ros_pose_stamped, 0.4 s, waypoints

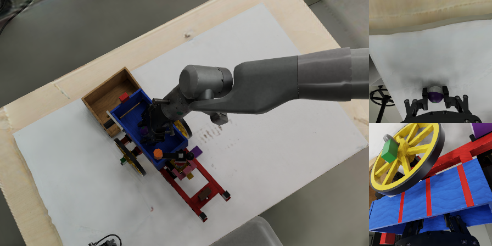R 476 -2 121, 17 48 -86, -94 35 1, 34. L 268 190 18, 0 -26 -97, 100 -1 0, 26. Camera 189 64 1038, 27 -16 -95, -51 -86 0
right_pose: {position: {x: 0.4759, y: -0.0020, z: 0.1210}, orientation: {x: -0.551, y: 0.792, z: 0.154, w: 0.212}}
right_gripper: {position: 0.0337}
left_pose: {position: {x: 0.2675, y: 0.1901, z: 0.0185}, orientation: {x: 0.703, y: 0.699, z: -0.093, w: 0.092}}
left_gripper: {position: 0.0258}

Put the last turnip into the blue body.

right_pose: {position: {x: 0.4705, y: -0.0188, z: 0.1517}, orientation: {x: -0.550, y: 0.793, z: 0.153, w: 0.212}}
right_gripper: {position: 0.0332}
left_pose: {position: {x: 0.2676, y: 0.1890, z: 0.0538}, orientation: {x: 0.703, y: 0.699, z: -0.093, w: 0.092}}
left_gripper: {position: 0.0140}
